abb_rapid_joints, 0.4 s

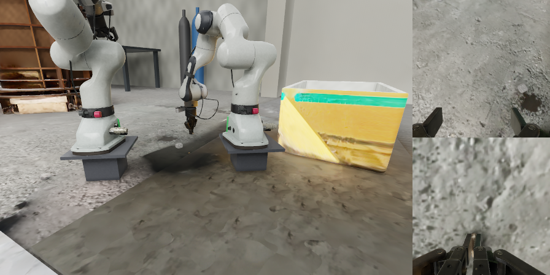R joints 17 47 5 -117 -14 163 -23, 512 -81 11, 0 0 -100, 83 -55 0, 7. L joints 4 -64 6 -161 1 126 7, 354 358 529, 50 -1 -86, 0 -100 1, 88. Camera -918 -55 435, 95 -9 -31, -9 -100 0
T_ROB_R: MoveAbsJ [16.7,46.9,4.9,-116.9,-13.8,162.7,-23.3], vmax, fine, tool0;
T_ROB_R: g_MoveTo 7.4;
T_ROB_L: MoveAbsJ [4.3,-64.4,5.6,-161.1,0.9,125.8,7.5], vmax, fine, tool0;
T_ROB_L: g_MoveTo 87.8;

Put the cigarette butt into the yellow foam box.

T_ROB_R: MoveAbsJ [14.9,40.2,6.7,-120.4,-12.9,159.0,-24.4], vmax, fine, tool0;
T_ROB_R: g_MoveTo 0.0;
